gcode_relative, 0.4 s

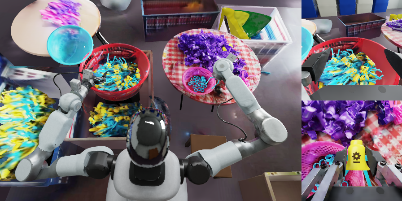R 612 -439 145, 51 -32 -80, -59 -80 -5, 33. L 540 330 215, 93 -25 -25, -27 -96 -2, 92. Camera -100 -6 1044, 47 1 -88, 6 -100 2

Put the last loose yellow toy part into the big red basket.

T1 G91 G1 X5.2 Y58.3 Z-2.5 A-0.4 B-1.0 C7.7 S0.0
